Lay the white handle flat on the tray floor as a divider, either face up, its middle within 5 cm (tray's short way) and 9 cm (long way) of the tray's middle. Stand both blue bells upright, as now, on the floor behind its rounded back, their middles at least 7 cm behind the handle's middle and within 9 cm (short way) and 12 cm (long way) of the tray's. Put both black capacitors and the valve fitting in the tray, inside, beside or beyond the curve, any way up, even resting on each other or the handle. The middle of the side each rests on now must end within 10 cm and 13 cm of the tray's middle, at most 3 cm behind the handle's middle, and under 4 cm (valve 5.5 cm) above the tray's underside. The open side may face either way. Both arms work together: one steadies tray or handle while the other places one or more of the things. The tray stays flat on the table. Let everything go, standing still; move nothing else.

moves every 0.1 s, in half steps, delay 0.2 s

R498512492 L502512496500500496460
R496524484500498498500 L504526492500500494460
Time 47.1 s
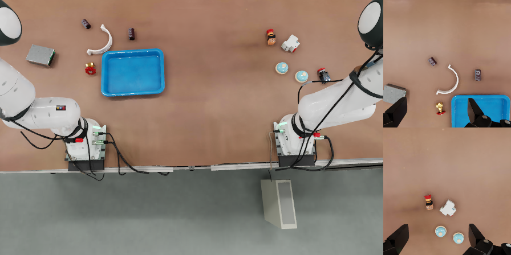C577 R640669456499600498600501492087e633613339 L372663461497600504600503502088e368614341

R491560458502486498500 L510562482500504494460
R487590436504474498500 L514592472500506494467
R481620402508448498500 L519628454500514496482
R478638376512428498500 L523648436500522496491
R476648360516416498500 L527658424500526498500
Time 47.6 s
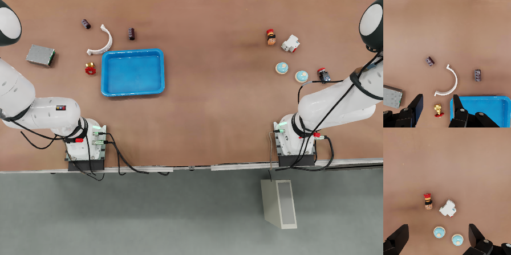C577 R639678454499600497600501499087e633612336 L373673462498600502600502501044e368613340

R476650352516410500500 L529662416500528498500
R474652350516408502500 L529660416502528498500
R474650354516406504500 L529658418502528498500
R474650362516406506500 L529656422502528498500
R470648366516408510500 L527656424502528498500
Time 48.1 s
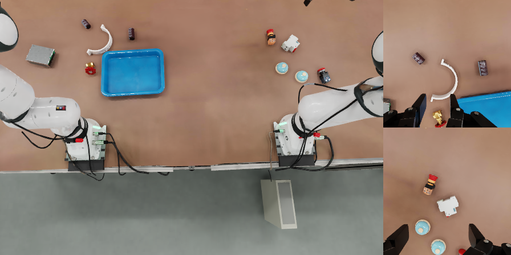C577 R636708433497600502586502550087e634608317 L378705453499600500599501486038e369611335

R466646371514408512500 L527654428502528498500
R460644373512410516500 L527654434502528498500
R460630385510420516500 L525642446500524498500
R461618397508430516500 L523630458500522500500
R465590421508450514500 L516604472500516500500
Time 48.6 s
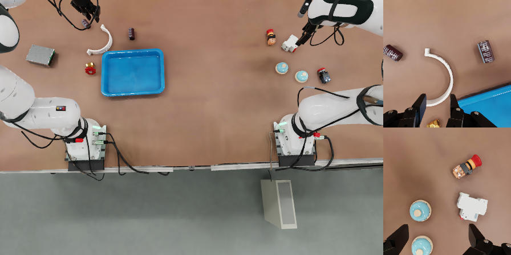C577 R633738410491600503543501590087e637608308 L383736440500600500596500471038e370611336

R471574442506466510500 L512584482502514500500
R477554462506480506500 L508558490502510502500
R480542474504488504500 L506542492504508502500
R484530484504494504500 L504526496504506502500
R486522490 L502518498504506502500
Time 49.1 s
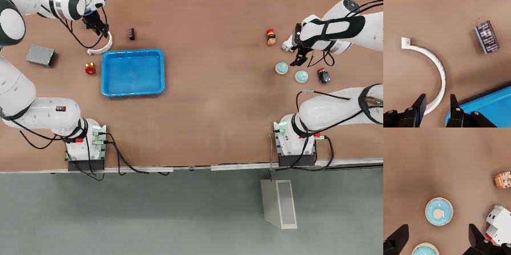C577 R630754396485599502516501599087e639608309 L386755434501600498593499465038e370614343

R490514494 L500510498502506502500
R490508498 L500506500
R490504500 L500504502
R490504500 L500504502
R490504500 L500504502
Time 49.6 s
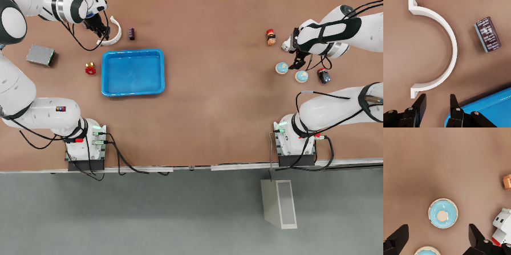C577 R629757394484599502514501599087e639608311 L386757433501600499593499464038e371615344

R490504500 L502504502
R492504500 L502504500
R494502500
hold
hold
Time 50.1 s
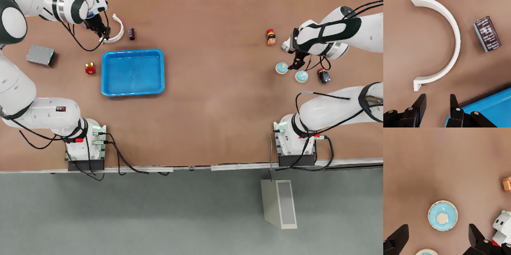C577 R628758394483599503514500599087e639608311 L386758434500600499592500462038e371615344

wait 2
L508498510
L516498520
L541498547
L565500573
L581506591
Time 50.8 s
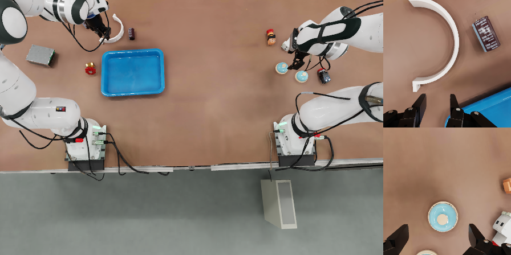C577 R628758394483598503514499599087e640608311 L387758434500600500592500461038e371616345

L585516597496494500500
L567532581496494502500
L547544563496494502500
L523558540494494502500
L508564524494494502500
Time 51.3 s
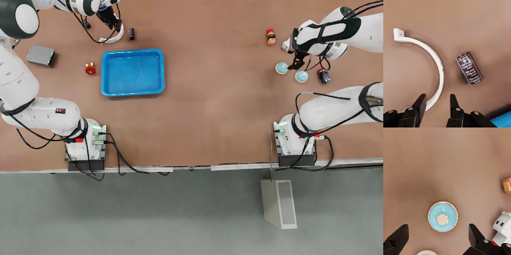C577 R628758394483598503514499599087e640608311 L401759447501600502591500459038e374621354

L500556518496492502500
L498548518500492502500
L496534518500492502500
L496524518502494502500
L498514518502494502500
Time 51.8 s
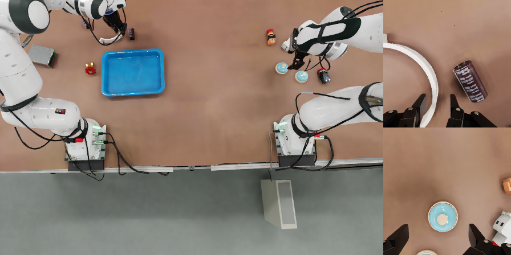C577 R628758394483598503514499599087e640608311 L403771449501600499591499459038e376628362

L498508518502494502500
L498504516500494502500
L496502516500494502500
L496500516500494502500
L496500516500494502500
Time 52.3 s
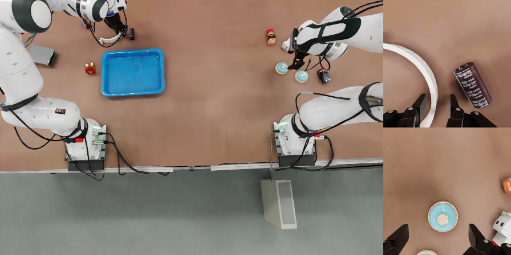C577 R628758394483598503514499599087e640608311 L403774449501600500591499459038e376630364

L496500516500494502500
L496500516500494502500
L496500512500494502462
L498502506500496502462
L500500502498498502463
L502500498498500502478
L500484496498500502493
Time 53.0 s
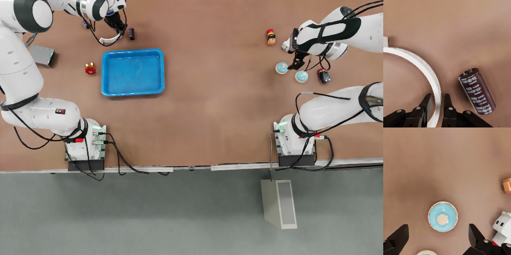C577 R628758394483598503514499599087e640608311 L402774451501600501592500462015e376631364

L500468496498500502493
L498436496500500500493
L498406494
L509390464500496500493
L521386436500492500493
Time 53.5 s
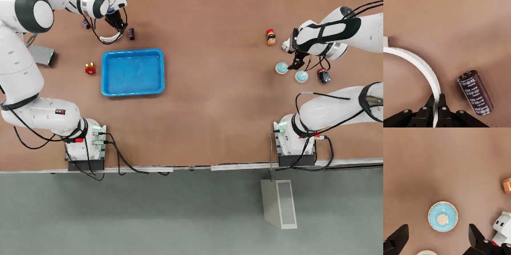C577 R628758394483598503514499599087e640608311 L403771452500600500592500462008e376630363

L546402383500480498493
L562422335500472496493
L573446299498466496493
L573460285500464496493
L571472285502462496493
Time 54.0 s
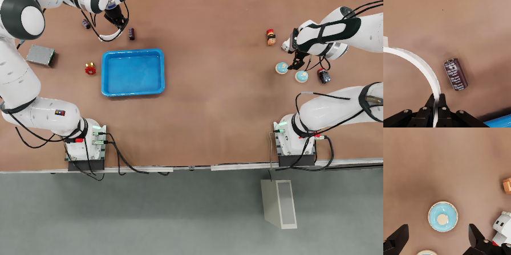C577 R628758394483598503514499599087e640608311 L410757442498600500596502471008e378621352

L565480289504460496493
L555490307504462494493
L547496325506466494493
L530502360506474496493
L520506388506480496493
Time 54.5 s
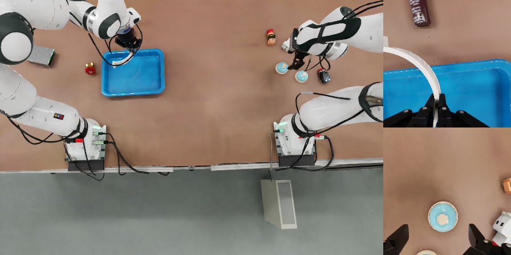C577 R628758394483598503514499599087e640608311 L427755407498600498600502494008e381612334

L507510420504486496493
L501512444504492496493
L493510462504494496493
L490508474504496496493
L490504480504498496493
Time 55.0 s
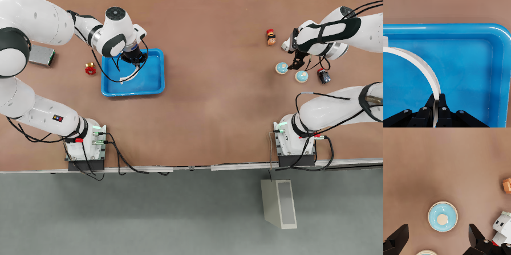C577 R628758394483598503514499599087e640608311 L433759391498600498600502504008e382610327

L490500484
L492500484
L492498484
L492498484
L492498484
L490498486
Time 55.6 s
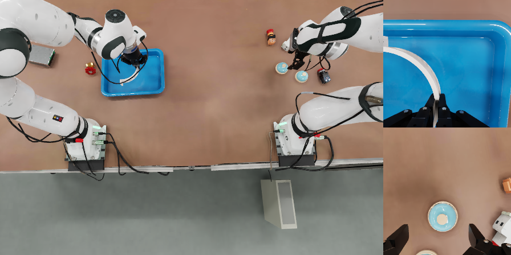C577 R628758394483598503514499599087e640608311 L432760390498600499600502505008e382610327

L490494490
L492490496
L494488500
L496490502
L498494502
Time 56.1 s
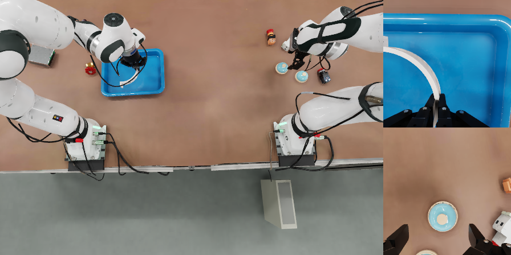C577 R628758394483598503514499599087e640608311 L432760388499600500600501505008e381609325

hold
hold
L500504500
L500504500
L500504500
L500504500
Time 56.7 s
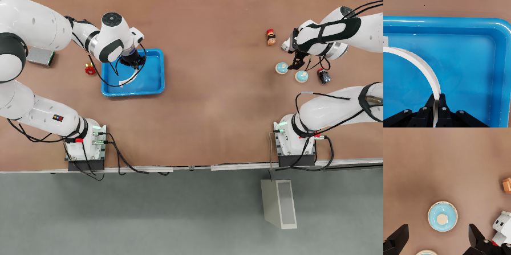C577 R628758394483598503514499599087e640608311 L431759389500600501600500506008e381609324

L500504498
L500504498
L502504500
L502504500
L502504502
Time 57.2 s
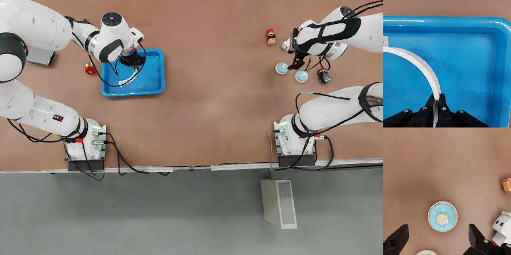C577 R628758394483598503514499599087e639608312 L431759388500600500600500505008e381609324

R496506502 L504514502
R492510506 L504526504
R490538508 L504546504
R490564510 L504564506
R492580508 L506568510
R502588506 L506566512
R508576506498498492500 L506554514
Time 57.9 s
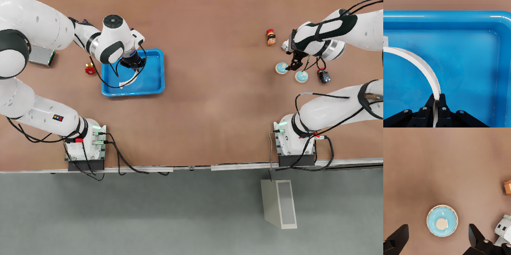C577 R626762395480598504515499599087e637609317 L431763387499600499600501504008e382610327

R510562510498498492500 L508542516
R510544510500500494500 L510528518
R506530510 L512520518
R502518508 L512514516
R500512506 L512512514
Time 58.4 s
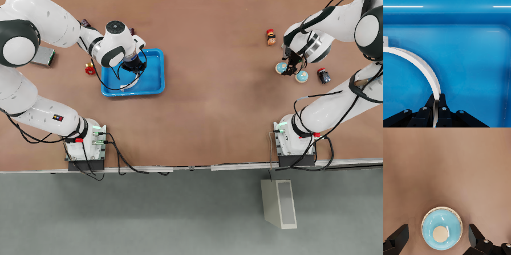C577 R626774394482598502514501599087e628612334 L430771387499600498600501504008e384613335

R500506506 L512512514
R500502504 L512512514
R502500504 L512512514
L512512514
L510512510502496498525
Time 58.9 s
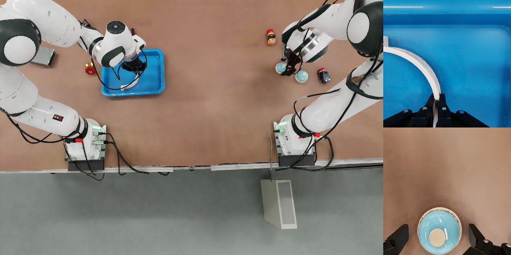C577 R626776395482598502514501599087e626613338 L430771387499600498600501504008e384613336

L508508506502498500525
R500500502502500498477 L504492504500498500525
R498500500500498498477 L502474502500500500514
R500500498500498498478 L490444502
R502502498500500500494 L480418500500498500500
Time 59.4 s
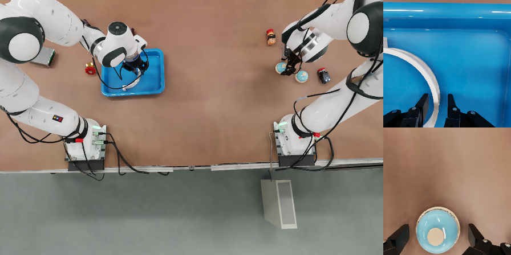C577 R626776396483598503514500599078e626613338 L432773389500600500600500506032e385614337

R504500498500500500460 L440402507500496502500
R504500496498500500460 L402392517500492502500
R504486496498500500460 L354406522500488502500
R502472496 L320426519500484502500
R498440496 L302450511500482500531
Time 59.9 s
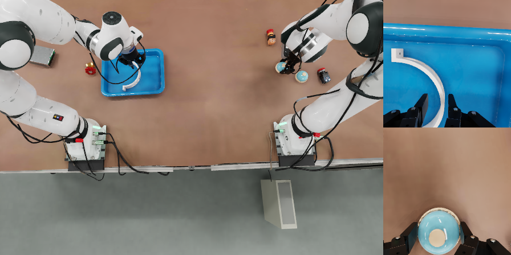C577 R626776396483599503514499599065e626613337 L427763395500600500600500510033e381611331

R488406494 L300466503498480500531
R456388485502504508490 L306478493498480498530
R430380477504504512490 L314482489498482498518
R388392470506506512490 L334486482498484498505
R356410466504506508490 L354486480500486498500
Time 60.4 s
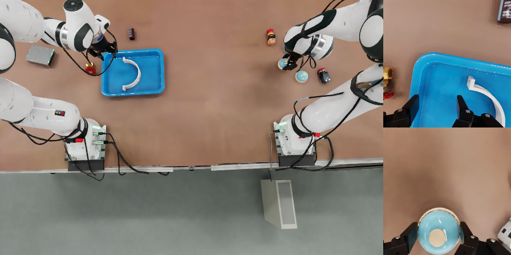C577 R626769398487599500513501599065e631610330 L391758403499600500597501524061e373608323

R333438464502508504490 L388488476500492498500
R323460463500508500490 L412490475
R318478465500510498490 L440494475502500498500
R318488471500512500490 L456496475
R316492483500516500490 L472500478
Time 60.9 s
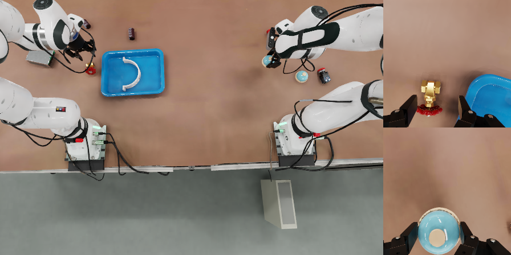C577 R598756393483599503517500599065e635608314 L366758404499600499594501533064e368608323

R316498489500516500490 L482502478
R312502495500516500490 L490500480
R310506497498516500490 L492500480
R308508497498516500490 L494498482
R310508499498514498490 L494498482
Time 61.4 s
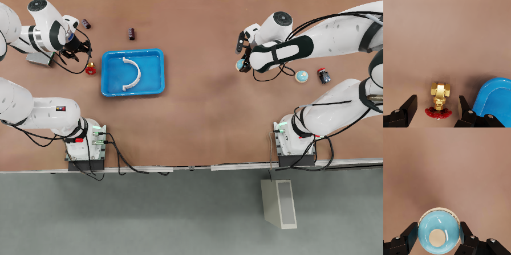C577 R563754387483598505523499597065e625609318 L362759403500600499594501534064e367608323

R310508501500514498490 L494498482
R310506501500514498490 L494498482
R310504499500514496490 L494498484
R310504499500514496490 L498494488
R310502499500514496490 L502492492
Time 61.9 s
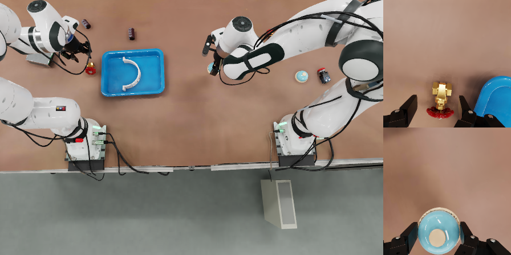C577 R526755384482598506531500595065e609614328 L361760402500600499594501533064e367608323

R312500501500514496490 L506490496
R314500505500514494490 L508488498
R314500511502514494490 L506490498
R314502515504514494490 L504492498
R314506519504514494490 L502496498
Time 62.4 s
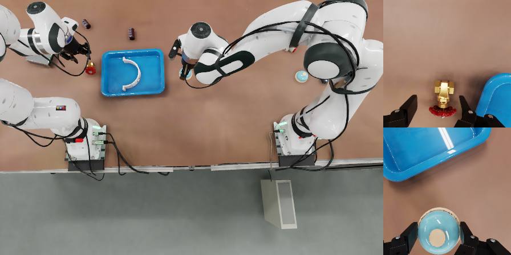C577 R490755378482598505538502593065e590624334 L361759401500600500595500532064e367607322

R330512522504512494490
R346516526506510496490
R380518532506510496490
R407518537506508496490
R439516539506508496490
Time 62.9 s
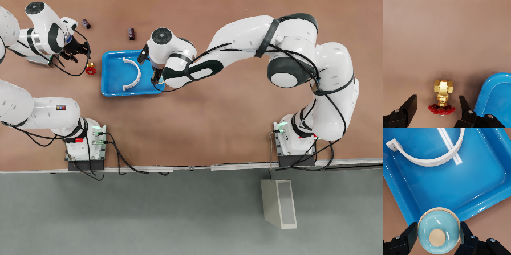C577 R458758373483598505541503591065e572640336 L361758401500600501595500532064e367607320

R461510541506508496490
R481504542508508496490
R493498540508508494490
R501490538508508494490
R505484536506506494490
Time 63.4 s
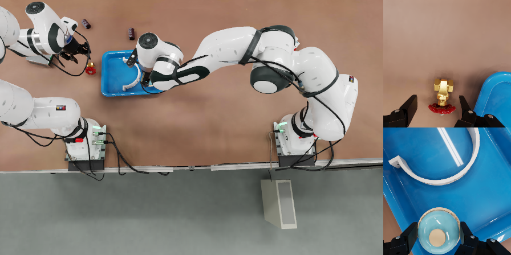C577 R447764373483598504542503591065e564653337 L361759401500600500595500532064e367607320

R505480536506506496490
R507480536506506496490
R509482536506506496490
R509484536506506496490
R508486530504506496490
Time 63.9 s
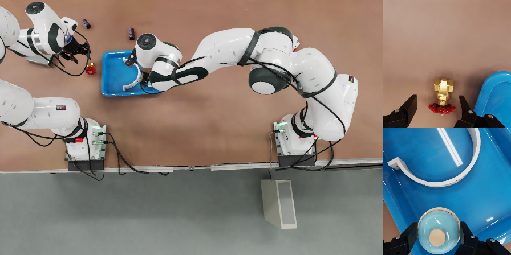C577 R446764374483598505542503591065e564654337 L361759400500600500595500532064e367607320

R506490522
R504494512
hold
R500502496
R498502492
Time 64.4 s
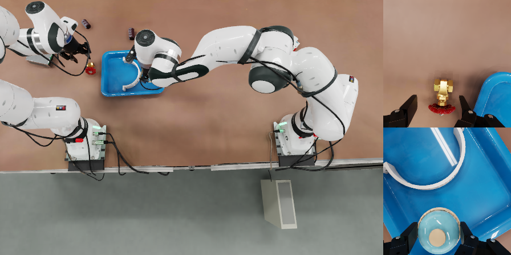C577 R448762379485599508545499589065e564654338 L361758401500600500595500532064e367607320

R498502492
R500502496
hold
hold
hold
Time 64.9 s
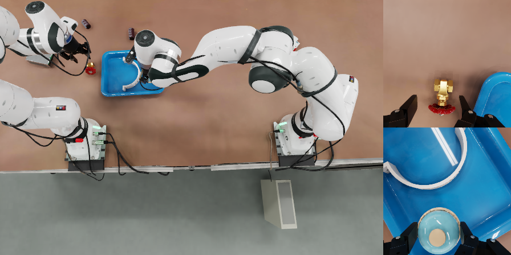C577 R447762378485599508545500589065e564654338 L361758401500600500595500532064e367607320

hold
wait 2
R502506504 L506512500500504500500
R506512510 L512520500500508500500
R506534510 L512546502500510500500
R504554508 L510570504502512500500
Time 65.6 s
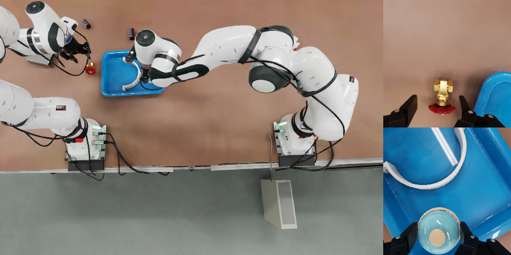C577 R448763378485599507545500589065e564655339 L361759401500600500595500531064e367607321

R500560506 L508578506502508500500
R494558504 L506578506
R490544504 L504562506
R488530506 L504546510
R488516508504500506490 L504528512
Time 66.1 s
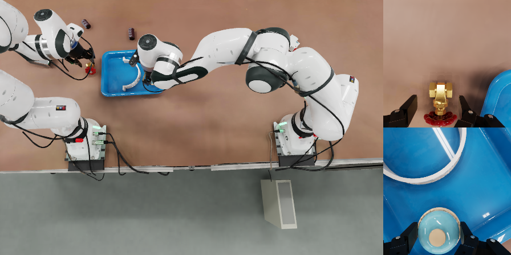C577 R450772379487599507545500589065e563658340 L362769400500600498596500527064e367610331

R488508508504500506490 L504516512
R488502508 L504508510
R490500506 L504504508
R492500506 L504502506
R492500506 L504502506
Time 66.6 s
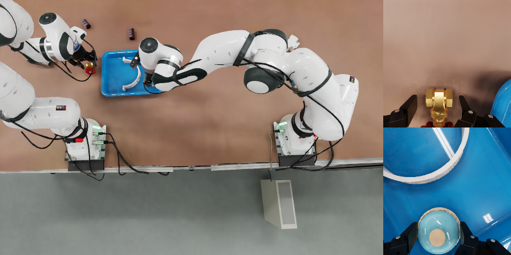C577 R449775379486599507545500589065e562660340 L362774400500600498596500526064e366612338

R492500506 L504502506
R494502506 L504502506
R498502504502500500514 L504502504504502500460
R500502504502500500512 L504502500502500500460
R500486502502500500512 L502502498502500500460
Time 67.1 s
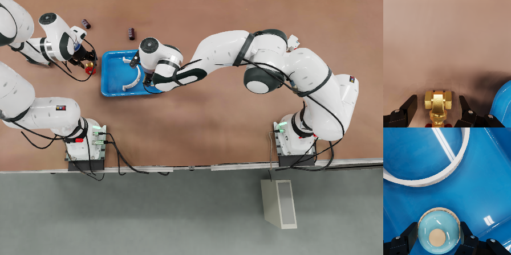C577 R448775379485599507545500589065e562660340 L363774401500600499597500526064e366612338

R498470500500500500507 L500500496500500500460
R506440500 L498486494500500500460
R514412498 L498472494500500500460
R556400501 L500438494500500500460
R600398501498496494500 L500404494
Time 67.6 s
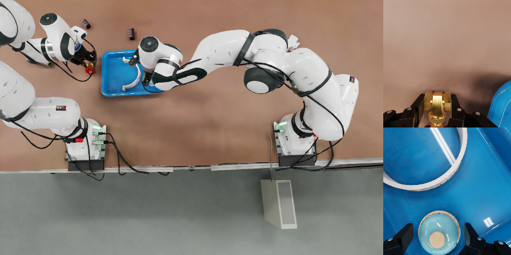C577 R447772380483598508545500589077e563659340 L363774402500600500597500526041e367612338

R660420504498494494500 L522382494
R702438503498488494500 L542370495
R728460499498484498511 L592384489502496502490
R740474489498482500511 L630404482502492502490
R742482481496480502510 L662434468500490502490
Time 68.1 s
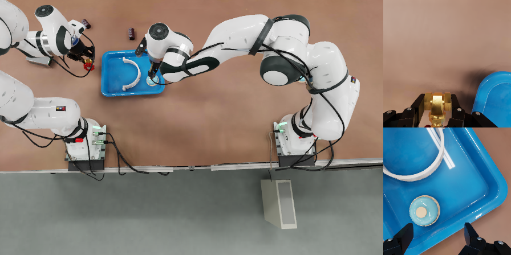C577 R461758386482598510544498590077e573642340 L367764403501600499597499525041e368609328

R740486477496480502500 L673458458500490502490
R734486473496480504500 L655476452500490502490
R728484475498482504500 L635488452500490502490
R724484475498482506500 L597496461500490502490
R722482477500482506500 L570504471500490502490
